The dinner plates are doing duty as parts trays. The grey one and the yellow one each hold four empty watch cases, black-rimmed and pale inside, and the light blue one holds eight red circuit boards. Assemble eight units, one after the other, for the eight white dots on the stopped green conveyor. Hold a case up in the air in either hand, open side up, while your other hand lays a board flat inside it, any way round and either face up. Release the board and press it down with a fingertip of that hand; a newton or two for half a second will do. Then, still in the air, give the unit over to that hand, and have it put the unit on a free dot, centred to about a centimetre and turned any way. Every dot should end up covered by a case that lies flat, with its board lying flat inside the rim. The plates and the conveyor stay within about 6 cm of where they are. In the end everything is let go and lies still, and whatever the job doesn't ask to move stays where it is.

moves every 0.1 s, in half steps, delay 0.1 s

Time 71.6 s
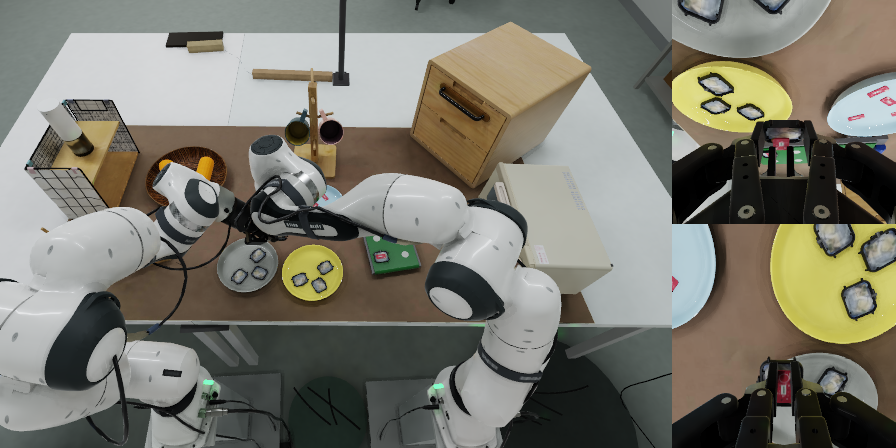C558 R469731386500600500500500400013e561635316 L463733386564577500499500600037e405622284

R500506502
R500506502
R500504502
R498504502
R498504502
hold
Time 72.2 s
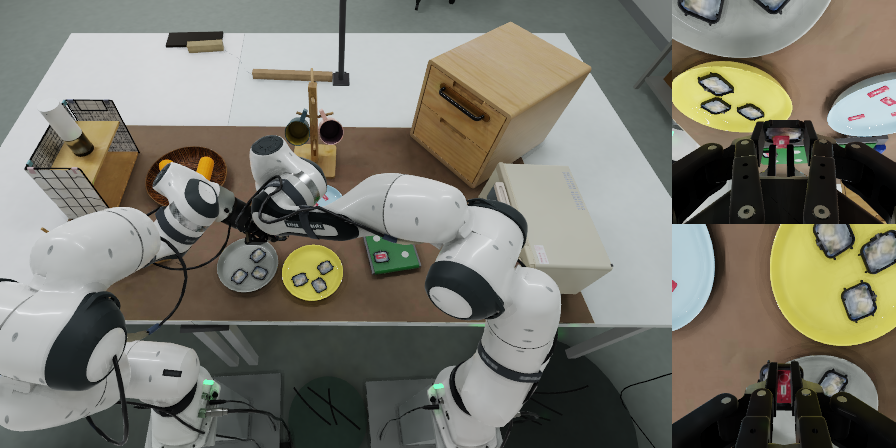C558 R469731386500600499500499400013e561635316 L463733386564577500499500600037e405622284

hold
hold
hold
hold
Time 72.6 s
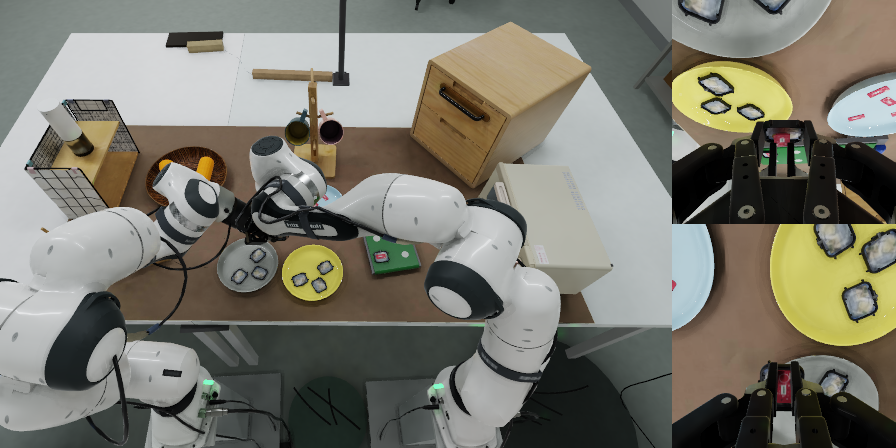C558 R469732386500600499500499400013e561635316 L463733386564577500499500600037e405622284

R498498500500500500540
R500498500500500500540
R500498500500500500540
R500498500500500500527
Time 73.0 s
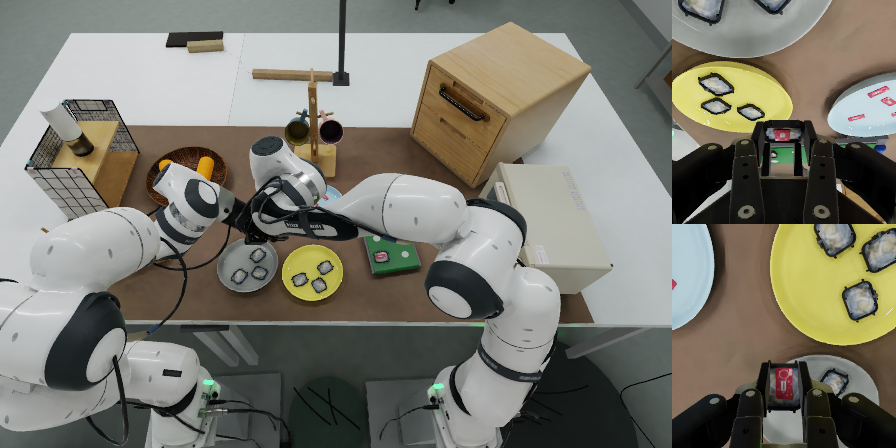C558 R469732386500600499500499400038e561635316 L463733386564577500499500600037e405622284

R500498500500500500515
hold
hold
hold
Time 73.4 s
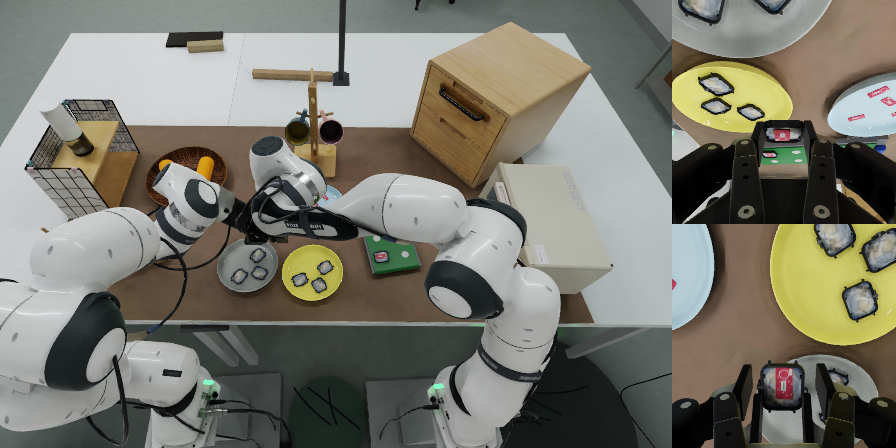C558 R469731386500600499500499400053e561635317 L463733386564577500499500600037e405622284

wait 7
R503496518
R507496536
R505494548
R500498552
R487504536
R478510515498496496500
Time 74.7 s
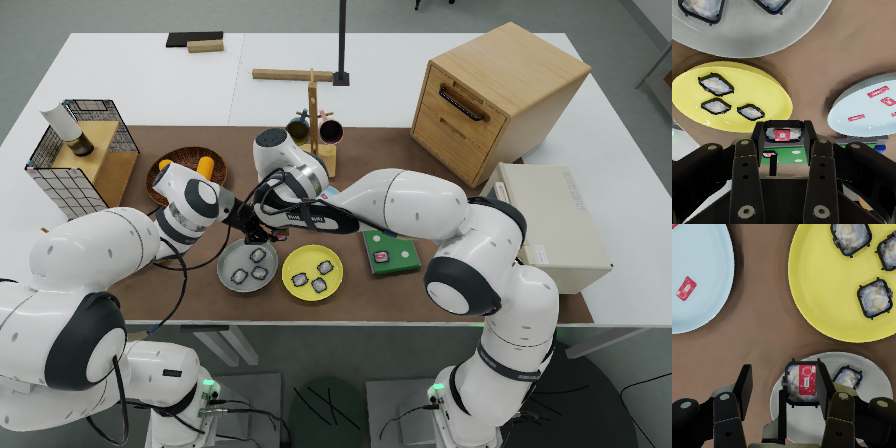C558 R469729393498600501498501400053e561636318 L463733386564577500499500600037e405622284

R480512505498496494500
R486510500498496494500
R494506500498496494500
R500504500498498494500
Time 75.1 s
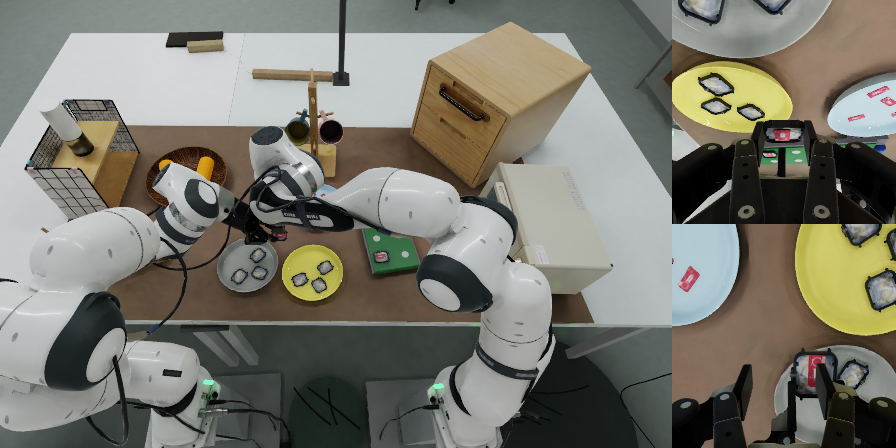C558 R466730393498600500499500400053e559637320 L463733386564577500499500600037e405622284

R502504502498498494500
R502504500
R502506502
R502510504
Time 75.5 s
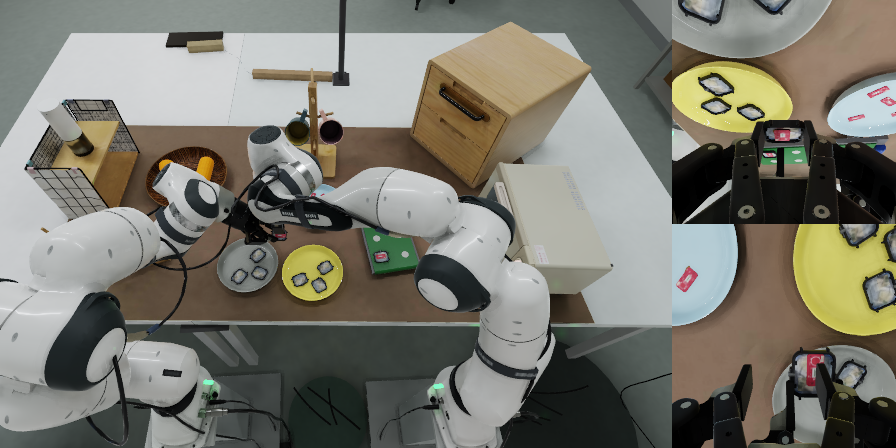C558 R466730393499600499499499400053e558638320 L463733386564577500499500600037e405622284

R502512504
R504514504
R504514504
R504512506
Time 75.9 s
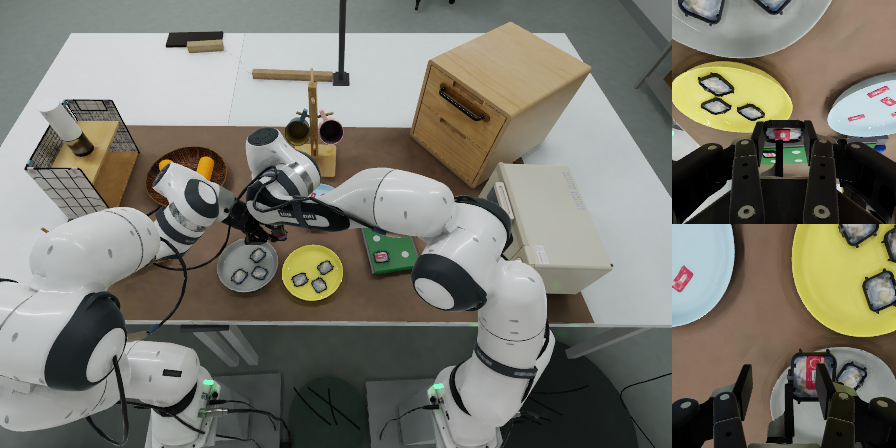C558 R466733392500600498500498400053e557639321 L463733386564577500499500600037e405622284

R504512506
R504510506
R504510508
R500510508
R494512508
R494512508
R494512508
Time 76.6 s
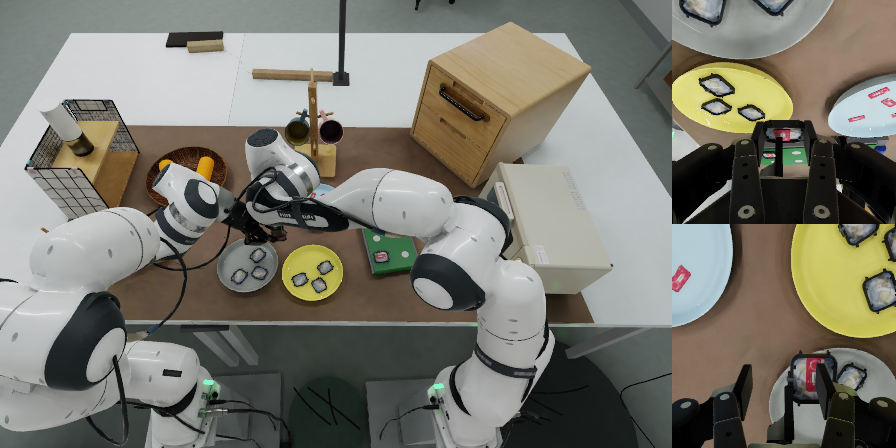C558 R466733392500600498500498400053e557639321 L463733386564577500499501600037e405622284

R496510508
R498510508
R500510506
R500510506
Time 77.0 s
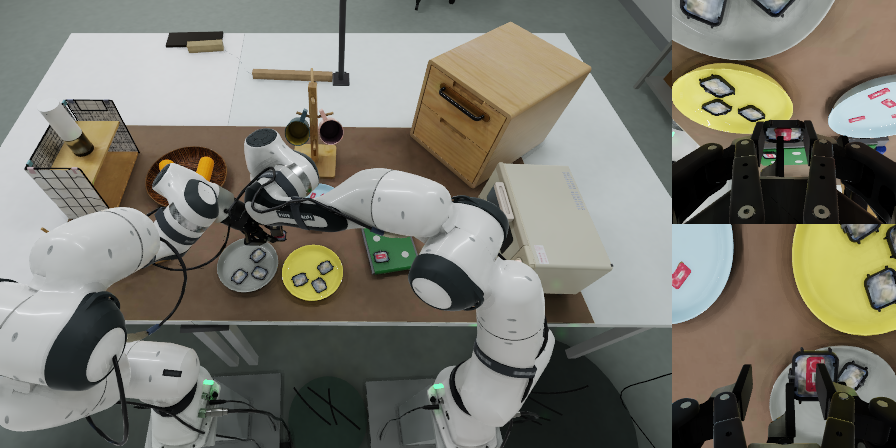C558 R465733392500600498500498400053e557640322 L463733385564577500499501600037e405622284

R500510506
R500510506
R500510506
R502510506
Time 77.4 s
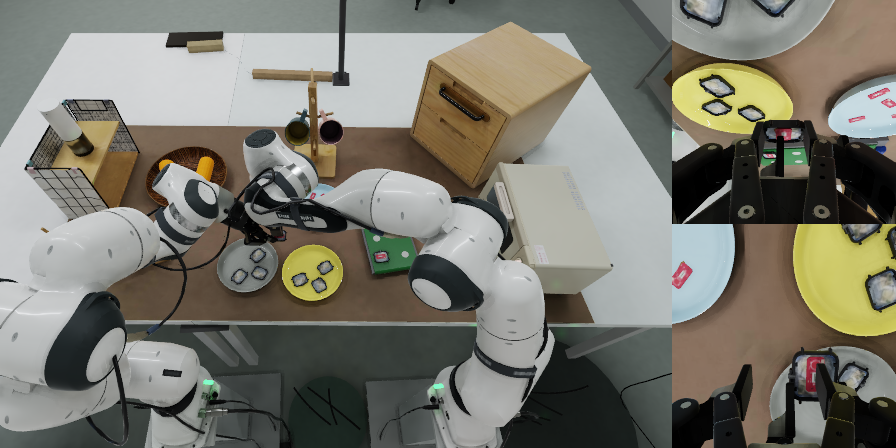C558 R465733392501600499501499400053e556640321 L463733385564577500499501600037e405622284

R500510506
R500510506
R500510506
R504486504
R506460504
R512452502
R516448494
R525456473 L498506496
R533464453 L496510494
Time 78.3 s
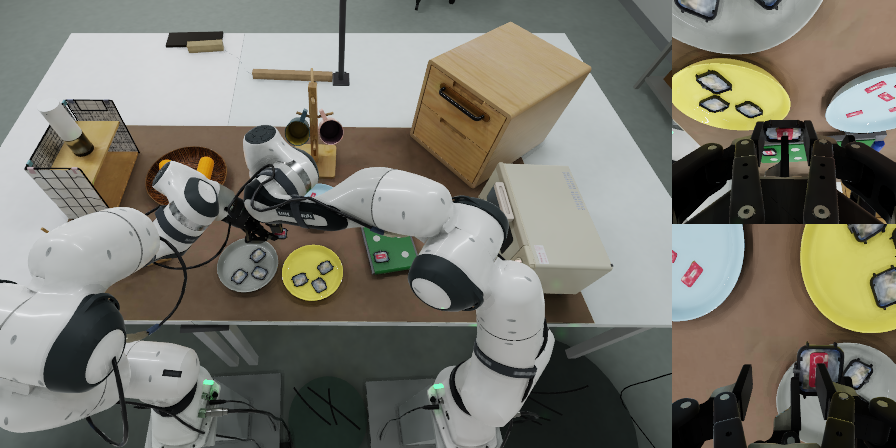C558 R465731394500600500500500400053e557639321 L463731386564577501500499600037e405622283

R534478447 L496512494
R532490443 L496512496
R527492453 L496510496
R521488465 L496508498
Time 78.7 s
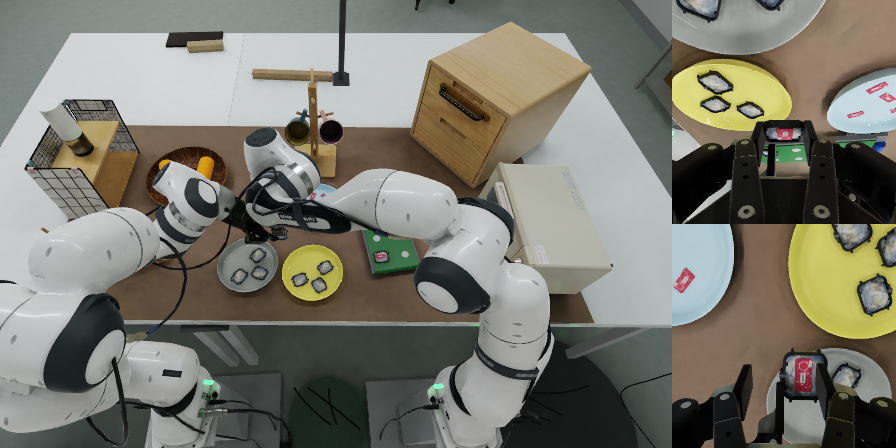C558 R467730390501600499501499400053e558638319 L463732386564577500500500600037e405622283

R517482475 L496506500
R515478478 L498504502
R513478480 L498502504
R511480482 L498500504
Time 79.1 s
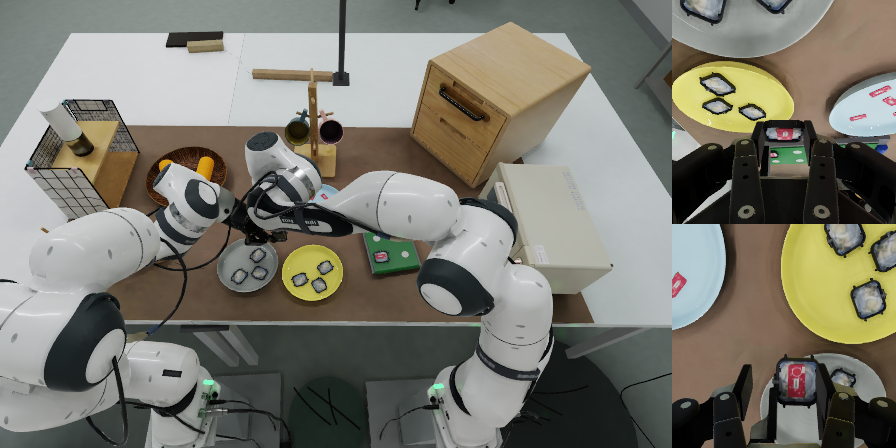C558 R468731389502600499501499400053e559637318 L463733385564577500499501600037e405622284

R508494484 L498500504
R502508488 L498498504
R500516494
R496522498
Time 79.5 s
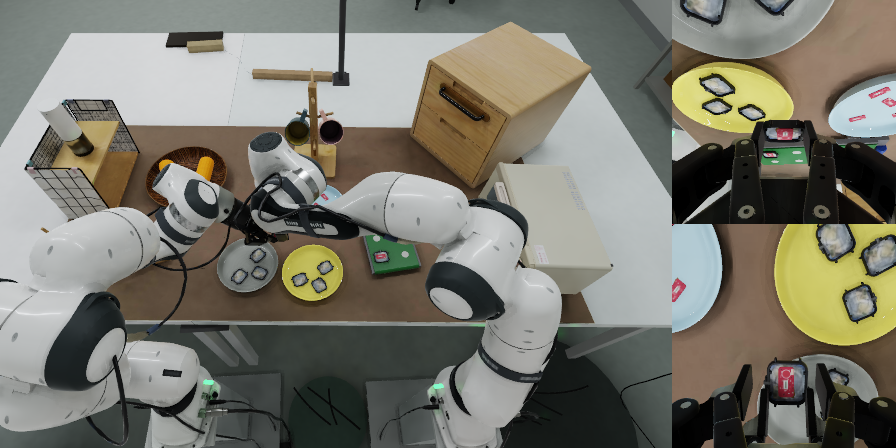C558 R470729387501600500500500400053e561634316 L463733385564577500499501600037e405622284

R494524500
R492524502
R490518504
R490520504
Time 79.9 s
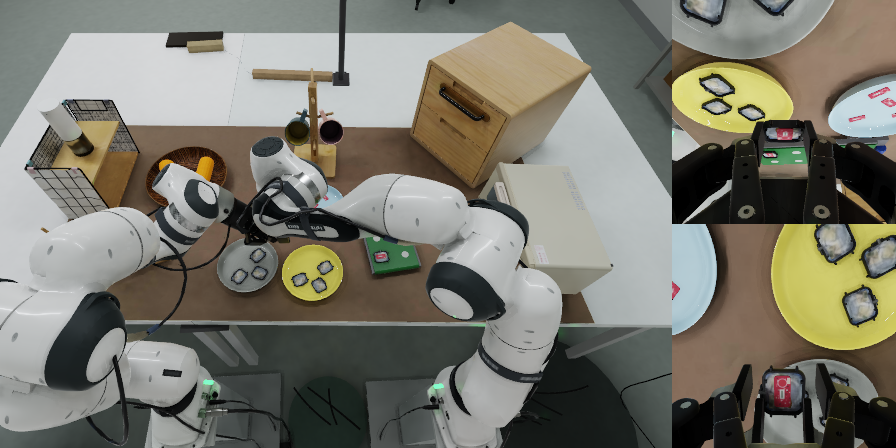C558 R470732386501600500500500400053e561634316 L463733385564577500499501600037e405622284

R488522506
R488520506
R488516506
R486512506
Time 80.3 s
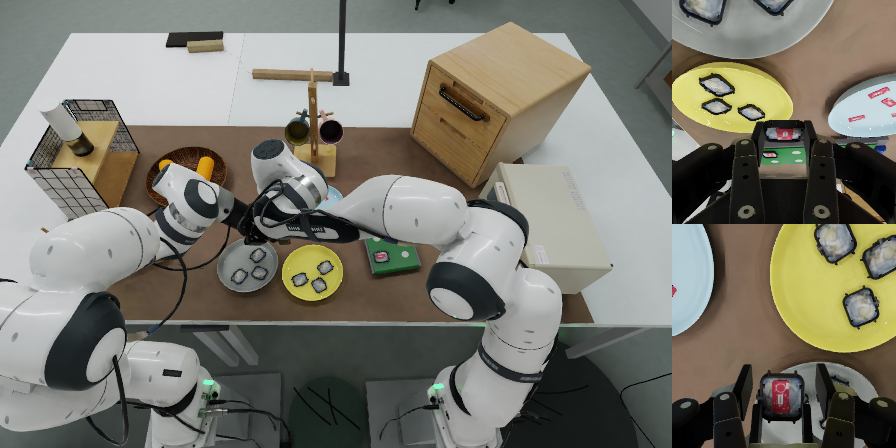C558 R470733386501600500500500400053e561634316 L463733386564577500499501600037e405622284

R486512508
R486510506
R488506508
R488502506
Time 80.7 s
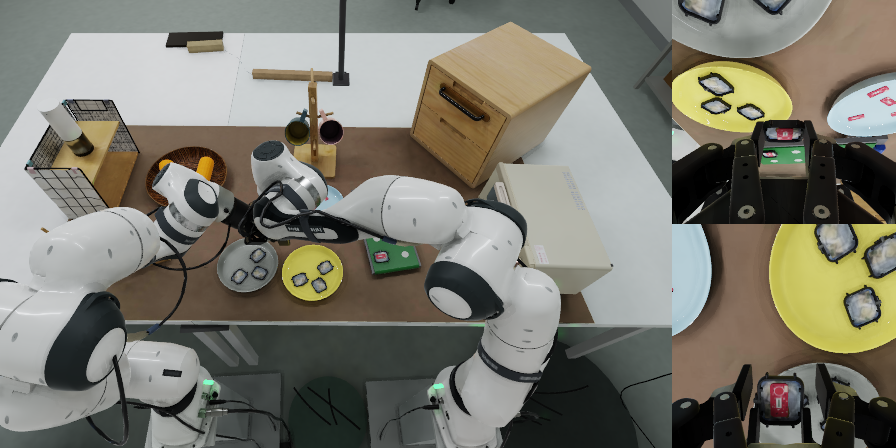C558 R470734386501600500500500400053e561635316 L463733386564577500499500600037e405622284

R492498506
R496496502
hold
R502498498
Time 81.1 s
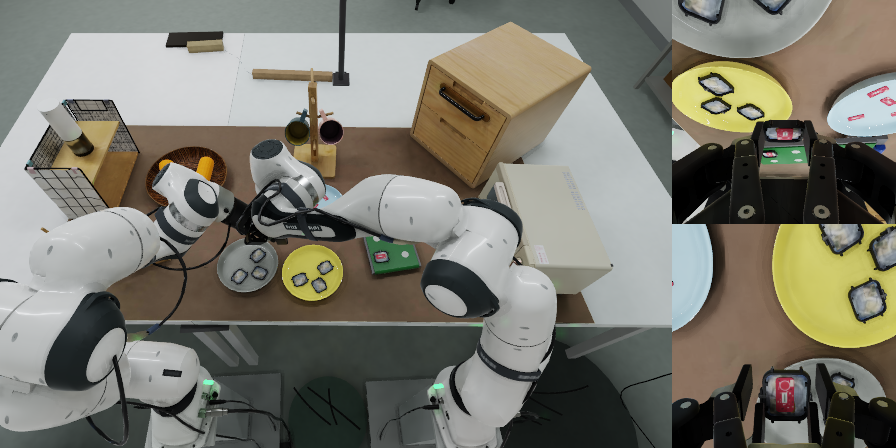C558 R468735387500600500500500400053e560636317 L463733386564577500499500600037e405622284

R504498496
R506500496
R506500496
R504500496
R504498498
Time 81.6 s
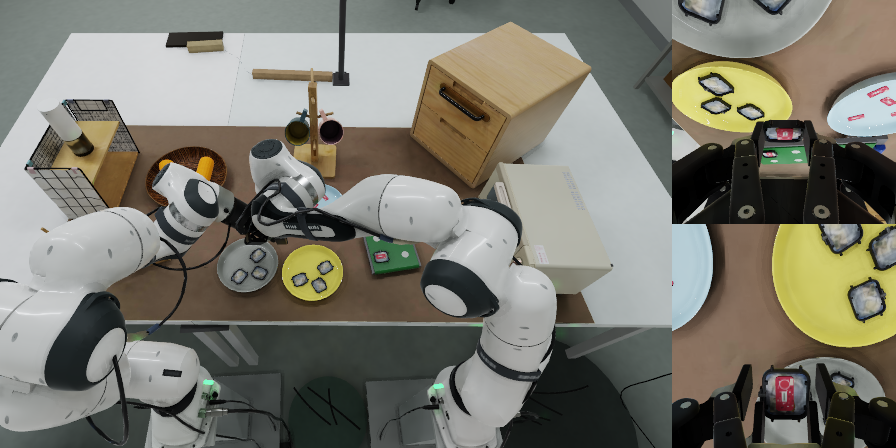C558 R468735387500600500500500400053e560636317 L463733386564577500499500600037e405622284

hold
hold
hold
R502498500502498500460
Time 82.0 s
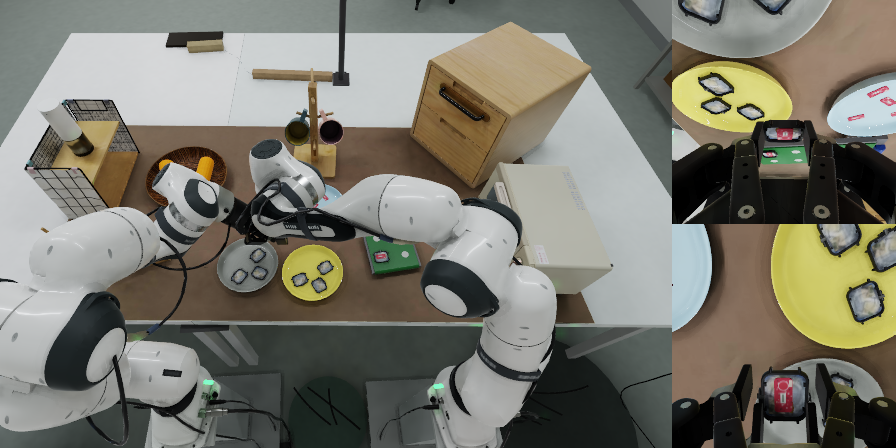C558 R468735387500600499500499400053e560636317 L463733386564577500499500600037e405622284

R502498500502498500460
R502498500502498500460
R502498500502498500463
R502498500502498500464
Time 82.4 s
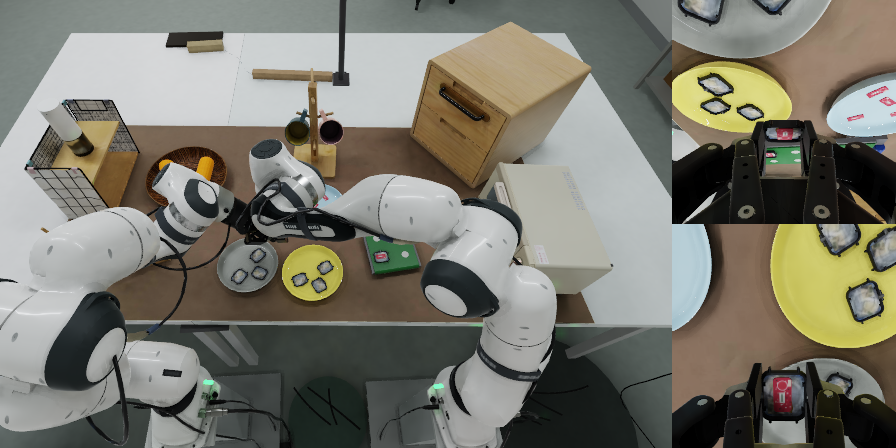C558 R468735386500600499500499400037e560636317 L463733386564577500499500600037e405622284

R502498500502498500464
hold
hold
hold
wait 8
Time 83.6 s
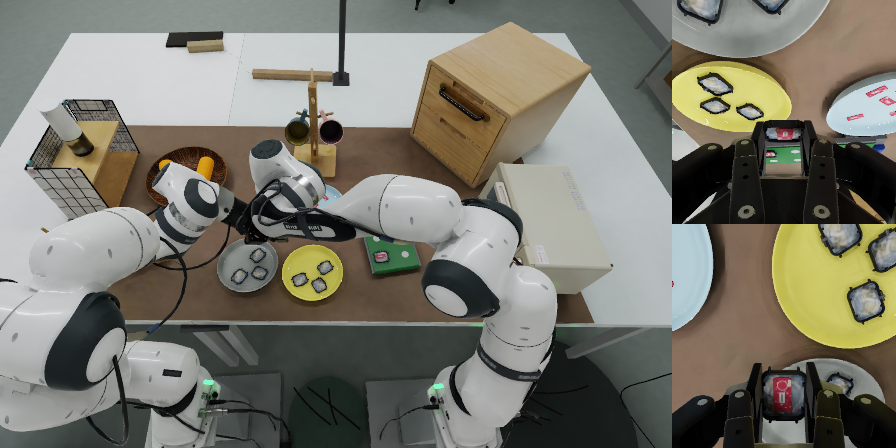C558 R468734387500600500500500400037e560636317 L463732386564577501499500600037e405622284

hold
hold
hold
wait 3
L498502498500500500514
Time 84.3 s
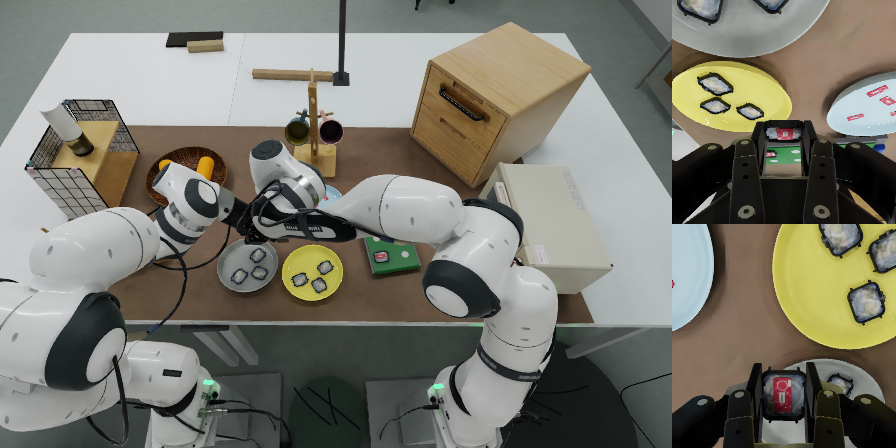C558 R469734387500600500501500400037e560635317 L463732386564577500499500600037e405622284

L498502498500500500511
L498502498500500500511
L500502498500500500507
R514506502 L488496500
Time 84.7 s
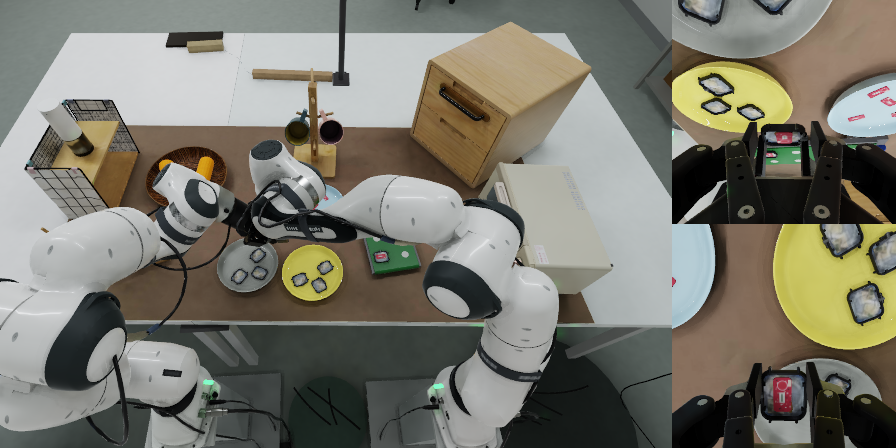C558 R468734386500600501503501400037e561635317 L463733386564577500499501600049e405622284

R528508505498506500490 L476490501
R552510510498502500490 L464486501496506506500
R568508512498496502490 L456484497490514512500
R584506517498484502490 L462482499485520522500
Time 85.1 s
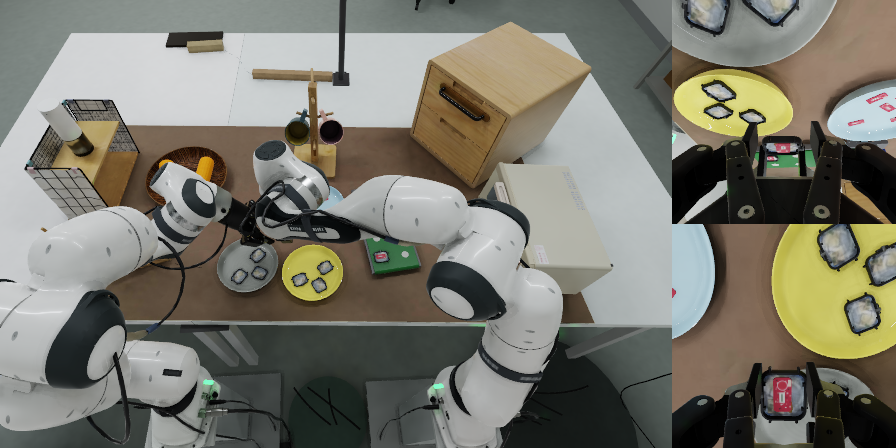C558 R474734386502600500504500400037e563633315 L459733385562579497502502600049e405622285

R592506517498474504490 L470482503481524529500
R568504512498480504490 L488484510483518523500
R568506510498476506490 L494494514485518526500
R570506510498472506490 L492504514485522532500
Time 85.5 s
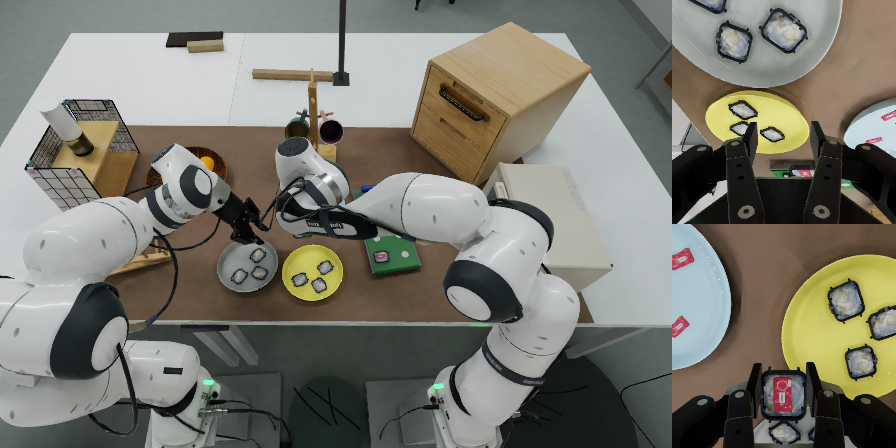C558 R486734389502600500515500401037e569630313 L454732384551585486511509599049e405622287

R550508508498478506490 L496504512487518524500
R558508510498476506490 L498506514489520528500
R566508512498472506490 L494510514491524530500
R550508510498478506490 L498506514493518524500
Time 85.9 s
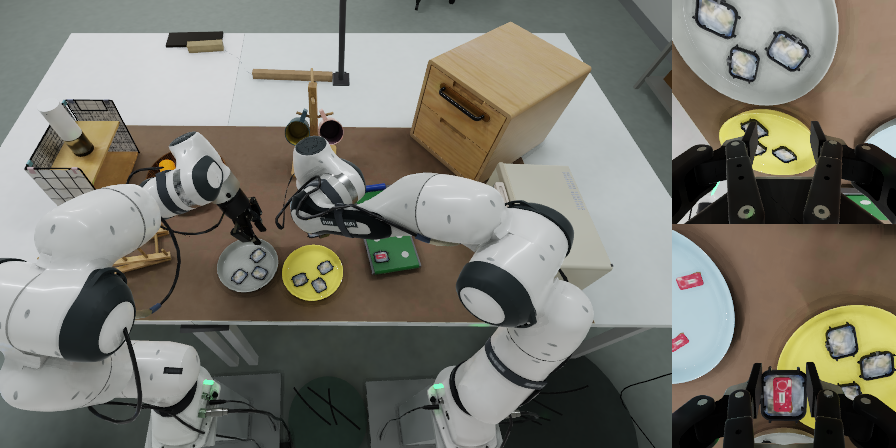C558 R496735390503600500530499405037e573628310 L452734384536590477520516597049e406622293

R560508512498476506490 L500510514493524526500
R566508514498472506490 L500516514493528528500
R548506511498480506490 L502512512493522522500
R556508514500476506490 L510504512504556498500
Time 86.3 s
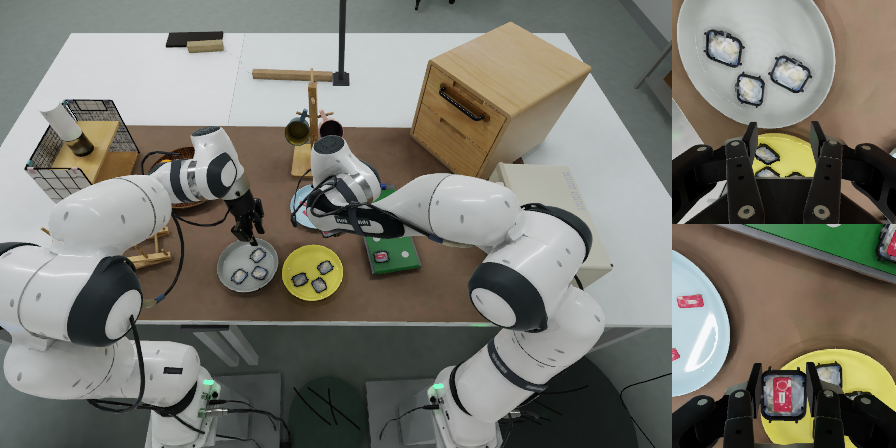C558 R506736392503600500544499410037e577626308 L449737384520594472530522593049e407622298

R564510514500472506490 L512498510511592476500
R548508511500478506490 L510492508511582476500
R530504509498442506490 L510490506513598470500
R508500506498402506490 L510488506517616465500
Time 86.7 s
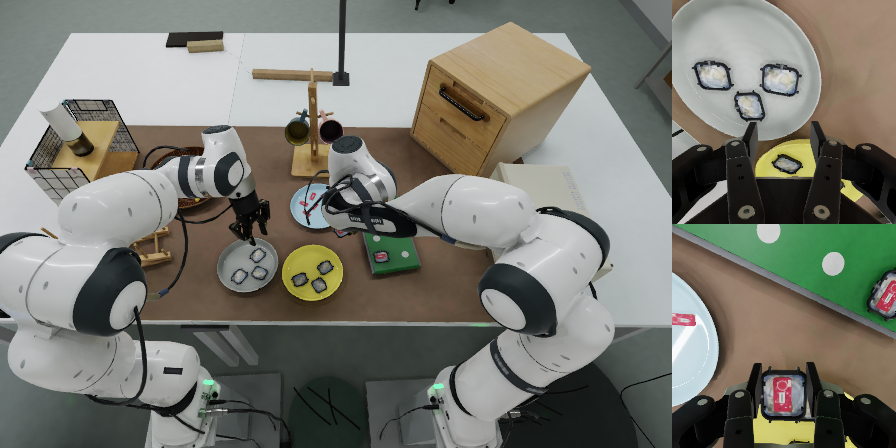C558 R515737393502600500558498419037e581625306 L450738385515594470562515577049e408623302

R494500506498370506490 L510490506519630459500
R492500508500402504490 L510490506515602466500
R494502510500396504490 L508490506515608464500
R523506517502414502490 L508490504517620461500
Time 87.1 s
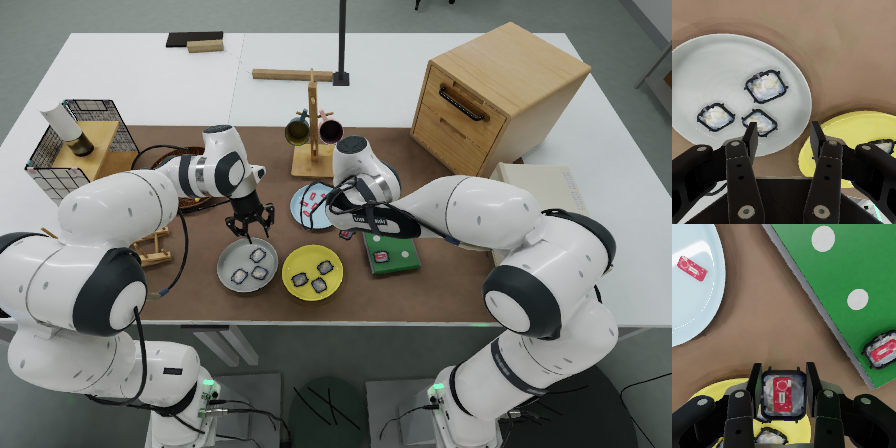C558 R516737393501600499592499461037e582624305 L450738385515594470595495532049e408623302

R553512524502428502490 L510490504519632457500
R551510522502458502490 L510490504513602466500
R535506519502480502490 L510490502509564478500
R541508519502480502490 L508500502496544498500
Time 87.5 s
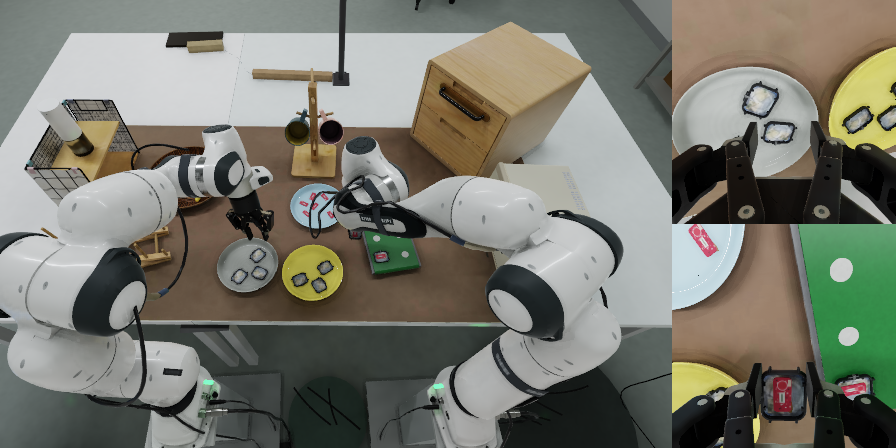C558 R523739394501600498600499495037e584624304 L449738385515594470593477473049e408623302

R555512522504472502490 L506512504488542510500
R549512522504478502490 L510512506488532512500
R563520524504478502490 L514516510482530515500
R563524524502480502490 L514518510477530519500
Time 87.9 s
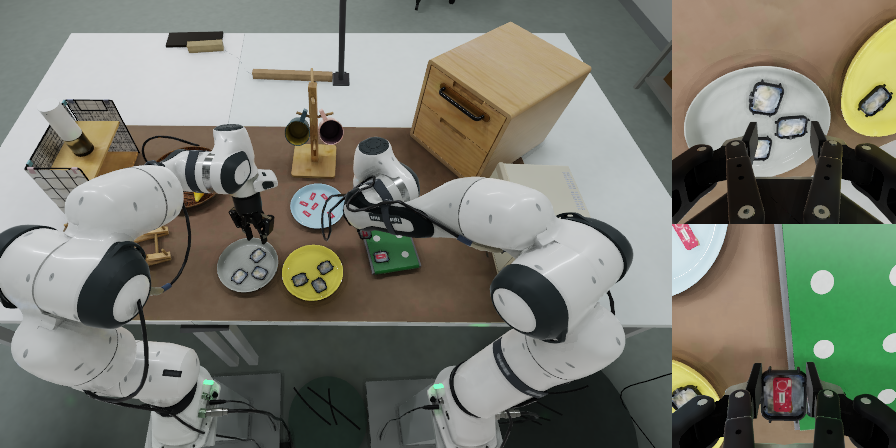C558 R529741395500600499600500507037e585624303 L448740384505594465589480460049e409624306

R551522522502484502490 L512512510479526517500
R539530521502490500490 L516514514479524521500
R523536519 L514512512479522523500
R513534518 L514508512481520521500
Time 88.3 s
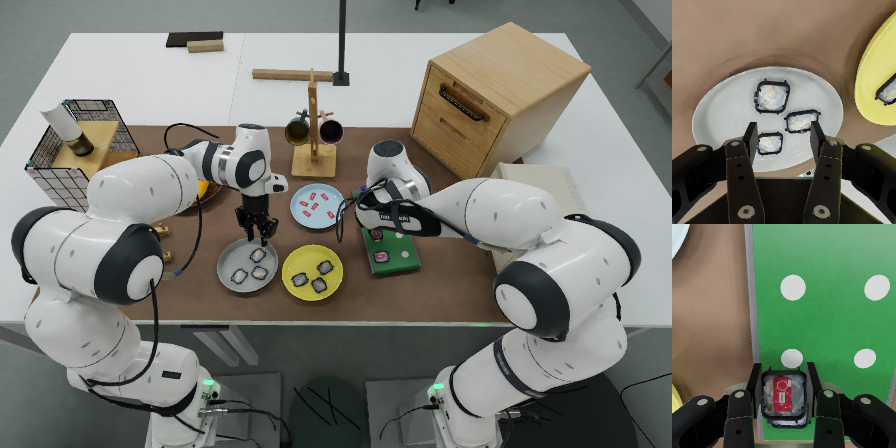C558 R538745396500600498599500516037e587623303 L447743384489589456584485448049e411627317

R505536518 L516510512483520527500
R503536522 L516510510485520530500
R501532522 L516506510487518528500
R499528524 L518508511489516526500
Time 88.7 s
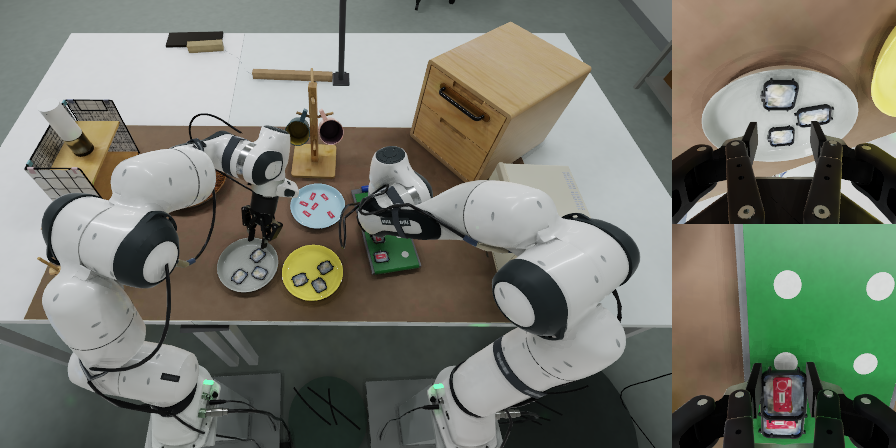C558 R538749395500600498599500517037e586624304 L447745384472583452580492440049e415632325

R499524524 L516510510491516526500
R499520524 L514508510493514522500
R499520524 L516510508496508516500
R499518524 L516510506498504508500
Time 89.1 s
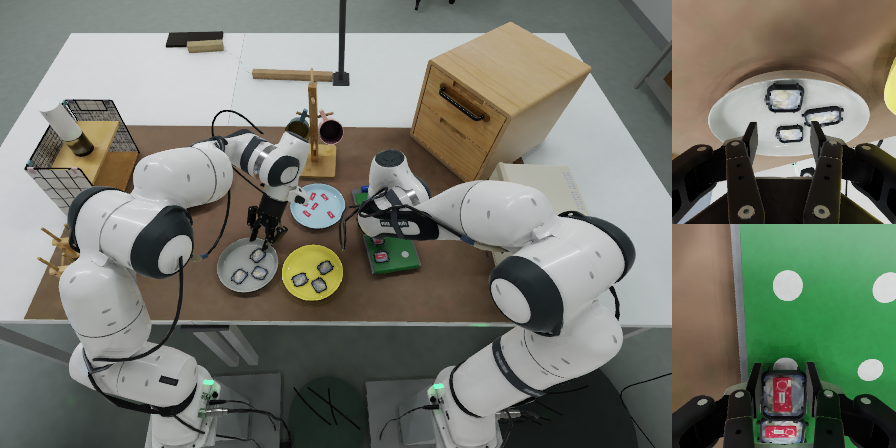C558 R538751395500600498599500517037e586624305 L447748385460578451576498435049e418635330

R499516524 L514506506
R499514524 L512500506
R499510524 L512496506
R499510524 L512494506
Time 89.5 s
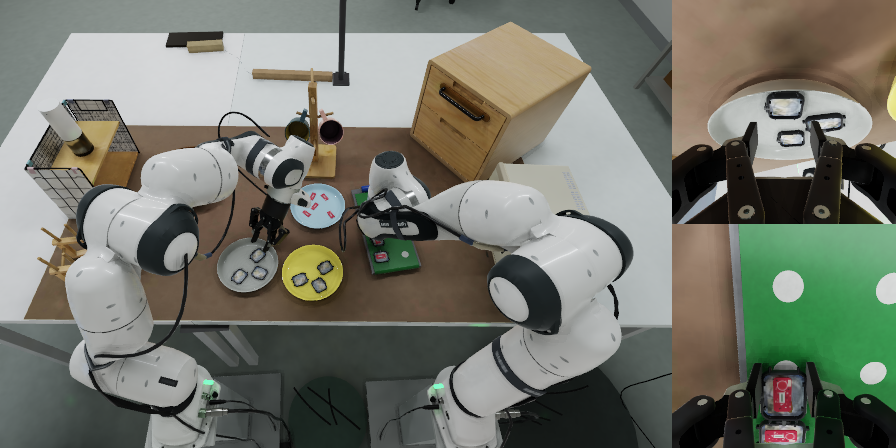C558 R538752395500600498598500517037e585624306 L447750385458577451575499434049e419637332

R499508524 L512494504
R499508524 L512494504
R499508522 L510494502
R497506518 L508496500
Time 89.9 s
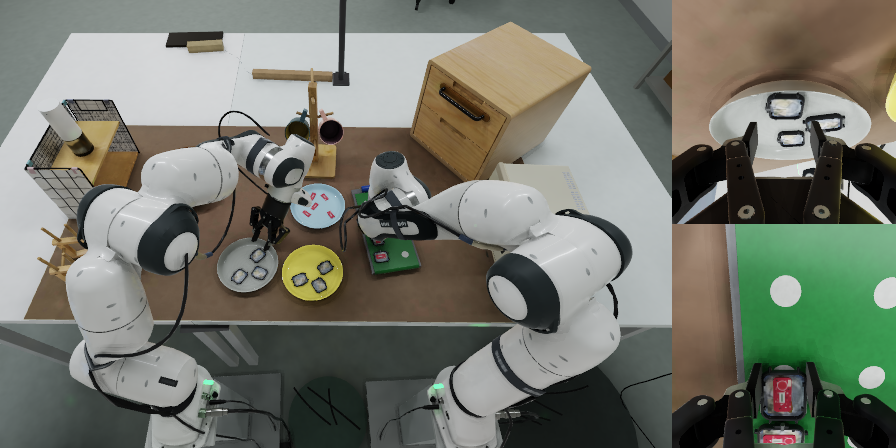C558 R539753396500600499599500517037e585624306 L448749386458577451575499434049e419637333

R496502514 L506498500
R494498508
R496498504
hold
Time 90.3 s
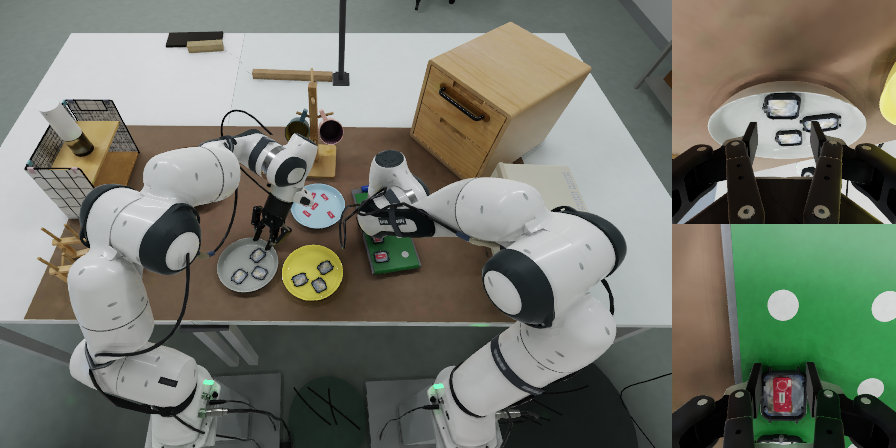C558 R538754399500600500599500516037e584625308 L449749386458577451575499434049e420637333

R500498496
R500498494
R500498494
R500498494
R500498494
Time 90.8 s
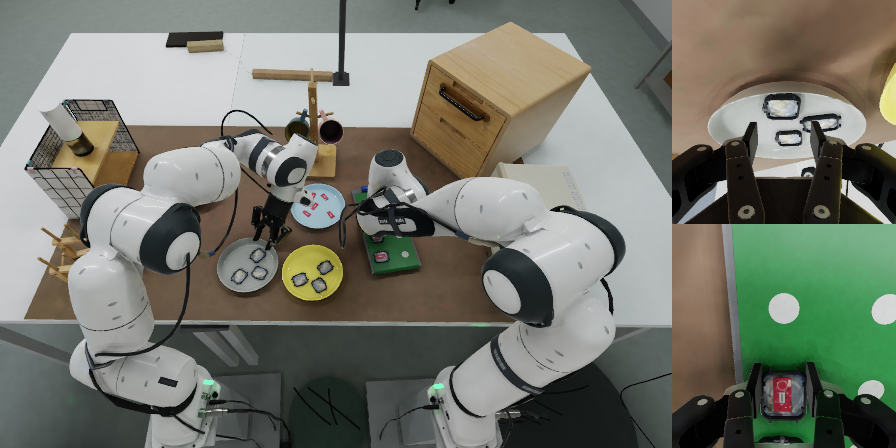C558 R538753399500600500599500516037e584625308 L449749386458576451575499434049e420638333

R500498496
R502498496
R502498496
R502498496
R502498496500500500514 L494506494
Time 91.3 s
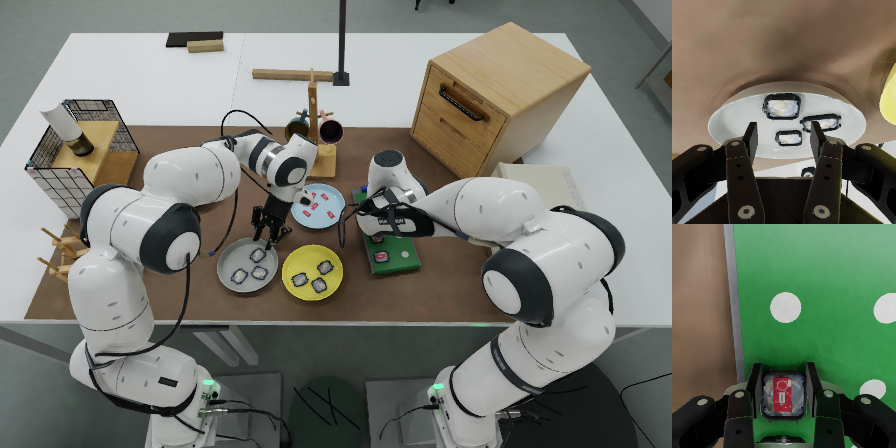C558 R538754399500600499599500516037e584625308 L449749386458576451575499434049e420638333

R502498498500500500509 L490512490
R502498498500500500509 L486518486
L485524484
R502484498 L484528486
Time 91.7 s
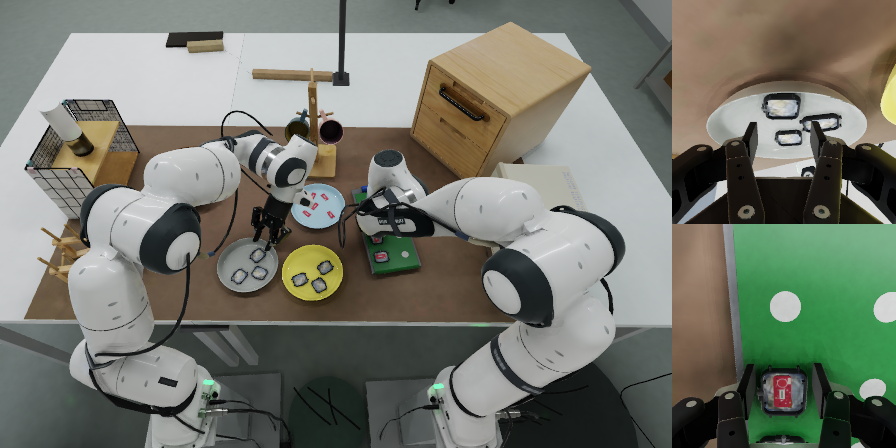C558 R538754399500600499599500516047e584625308 L448749385457576451575499434049e420638333

R502472498 L488528490
R496454502502490500500 L490524494
R490440506502478502500 L492520498
R478438513500462502500 L494516500
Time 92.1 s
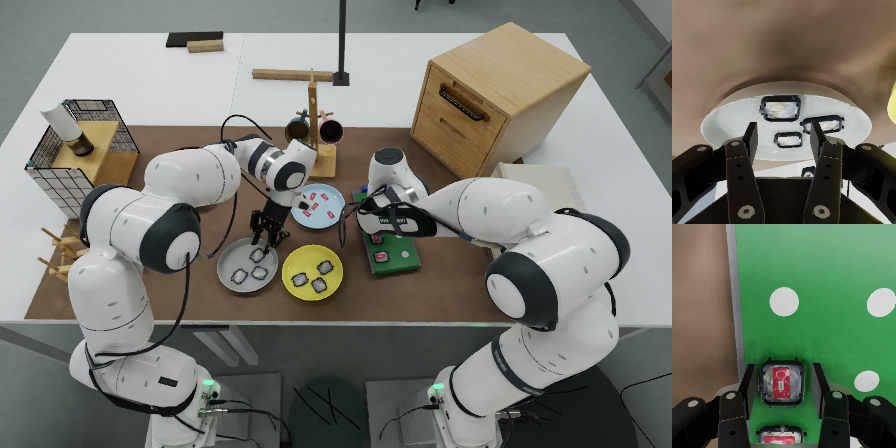C558 R538749398501600500598499518046e585624306 L447751383457575450575499434049e419638333

R467444519500452502500 L496514500
R455458527498444502500 L496514500
R445472530498442502500 L496514500
R437488534498440500500 L496518498
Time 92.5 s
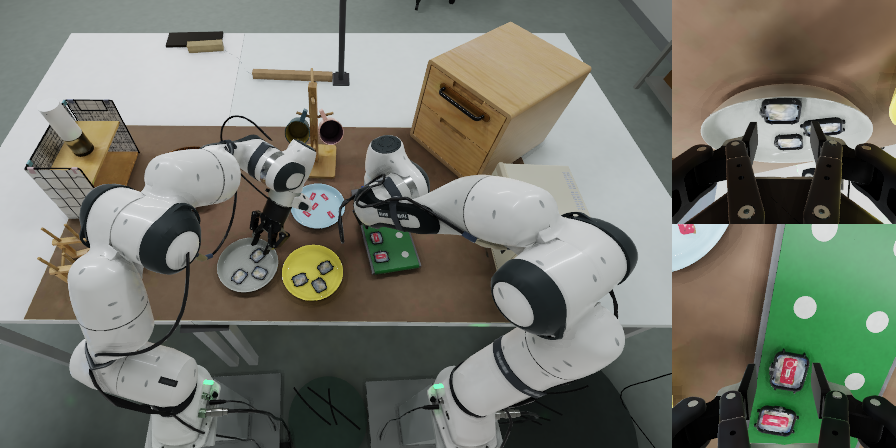C558 R534740400500600501591499541046e586624304 L447753384457576451575499434049e419638333

R433500540498440500500 L496520498
R447510534496456500500 L496516498
R451516534496460500500 L498514500
R457518533496462500500 L500512500
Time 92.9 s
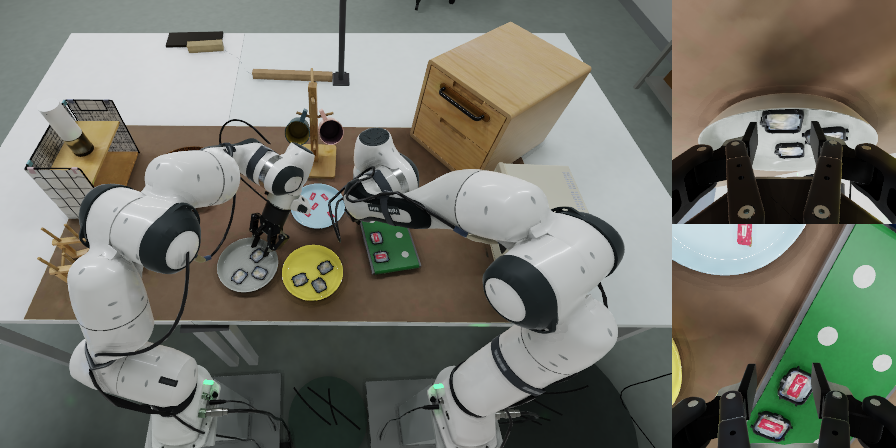C558 R527738403500600501580499560046e583625307 L447755383458576451575499434049e419638334

R457516531498462500500 L502512500
R463514527498470500500 L502510502
R465514523498476500500 L502510502
R469512521498482500500 L502508502
